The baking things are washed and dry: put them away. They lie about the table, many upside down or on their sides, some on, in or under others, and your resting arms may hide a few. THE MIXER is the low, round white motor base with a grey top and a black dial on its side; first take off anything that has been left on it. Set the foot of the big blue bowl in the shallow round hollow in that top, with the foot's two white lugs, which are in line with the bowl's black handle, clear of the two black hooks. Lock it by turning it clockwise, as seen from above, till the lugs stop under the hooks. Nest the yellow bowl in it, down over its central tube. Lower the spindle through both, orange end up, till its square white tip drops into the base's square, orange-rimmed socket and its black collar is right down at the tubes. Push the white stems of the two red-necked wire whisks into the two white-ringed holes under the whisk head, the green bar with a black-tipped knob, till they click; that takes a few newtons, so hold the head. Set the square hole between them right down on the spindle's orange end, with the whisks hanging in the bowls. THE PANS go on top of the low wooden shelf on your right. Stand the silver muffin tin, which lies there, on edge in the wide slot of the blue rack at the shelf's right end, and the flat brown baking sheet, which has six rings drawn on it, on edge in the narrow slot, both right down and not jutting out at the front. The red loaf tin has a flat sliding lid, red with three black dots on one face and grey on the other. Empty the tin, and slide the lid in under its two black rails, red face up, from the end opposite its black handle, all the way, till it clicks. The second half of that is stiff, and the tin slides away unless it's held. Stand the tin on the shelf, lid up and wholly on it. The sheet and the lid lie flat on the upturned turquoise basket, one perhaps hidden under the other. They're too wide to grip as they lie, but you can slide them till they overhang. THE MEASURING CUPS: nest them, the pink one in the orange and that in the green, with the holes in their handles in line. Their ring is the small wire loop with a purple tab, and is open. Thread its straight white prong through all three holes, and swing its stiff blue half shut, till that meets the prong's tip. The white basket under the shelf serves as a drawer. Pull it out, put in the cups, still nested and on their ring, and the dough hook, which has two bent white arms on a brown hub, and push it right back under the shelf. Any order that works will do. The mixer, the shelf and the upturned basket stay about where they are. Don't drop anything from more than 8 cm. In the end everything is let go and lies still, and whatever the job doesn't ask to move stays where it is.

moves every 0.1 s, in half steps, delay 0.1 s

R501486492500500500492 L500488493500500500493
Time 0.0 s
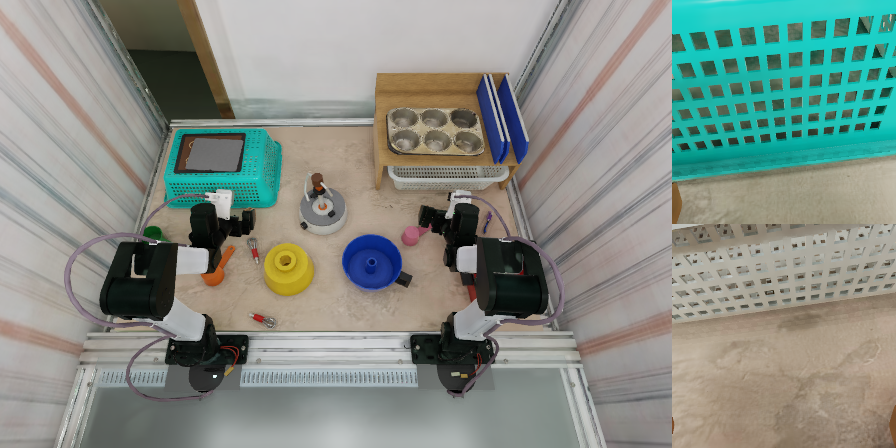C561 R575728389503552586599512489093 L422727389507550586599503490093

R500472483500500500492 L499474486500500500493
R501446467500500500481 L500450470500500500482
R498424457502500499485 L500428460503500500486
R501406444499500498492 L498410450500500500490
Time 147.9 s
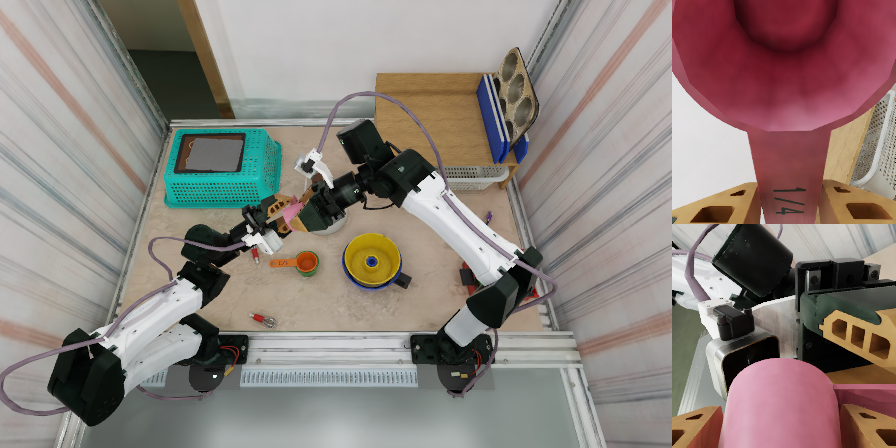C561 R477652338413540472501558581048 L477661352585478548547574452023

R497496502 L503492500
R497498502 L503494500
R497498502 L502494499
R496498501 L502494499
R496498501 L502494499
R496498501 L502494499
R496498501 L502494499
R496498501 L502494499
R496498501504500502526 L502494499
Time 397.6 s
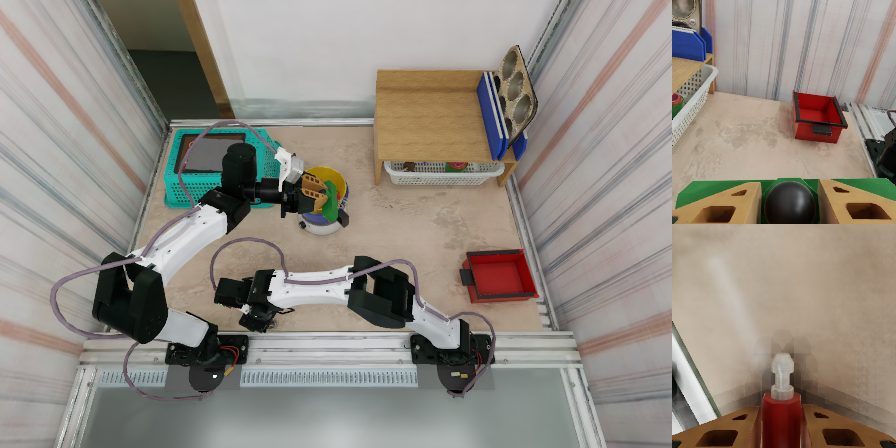C561 R447738312478597501540508591015 L493669363599515502504483401022

R500496503
R507468502
R514438502
R534418505505500514490
R544402513507498530490
R547408517510498545490
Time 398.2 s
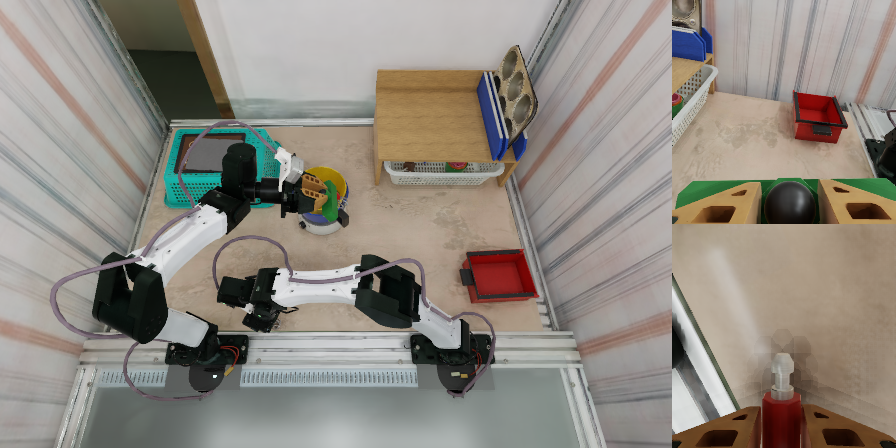C561 R453734310479598500540508592014 L493669363599515502504483401022

R524416527514496559490
R510428535516496565490
R502430536516496570490
R496424535518494571490
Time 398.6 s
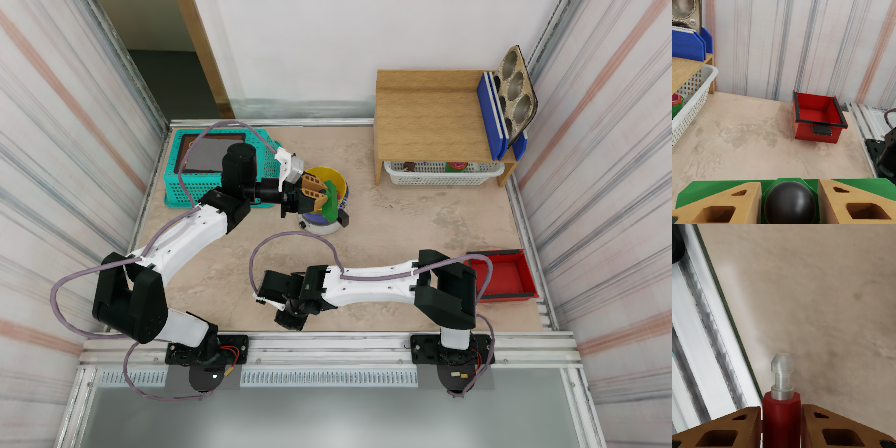C561 R468726311463593502536512593014 L493669363599515502504483401022

R495416534518494576490
R495408534518494576490
R499406533518494576490
R499402533518494576490 L499502478500504500490
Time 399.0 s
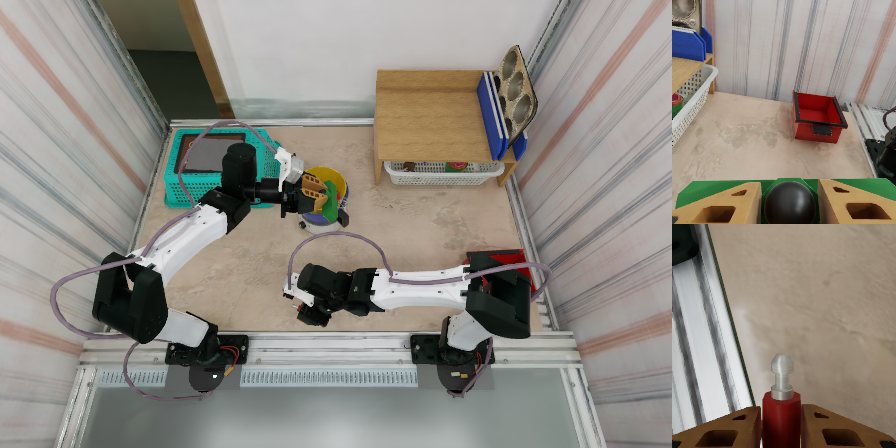C561 R478720314438579505530517594014 L493669363599515502504483401022

R504400532520494575490 L497506455500508500490
R507398530521492576490 L494508435500512500490
R511396529521492576490 L491510417500514500490
R514392527523492575490 L491506407502518499490
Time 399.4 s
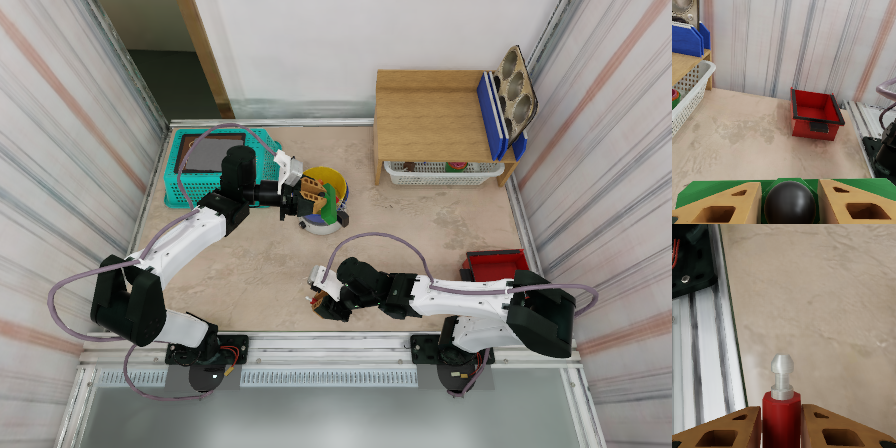C561 R485716316422562507524520595014 L492671361599515502504482402022

R518388524523490575490 L494504403503520498490
R522380526524490574490 L494508410503520498490
R523378528524490569490 L494510418502518499490
R511390522523490555490 L496510436502516499490
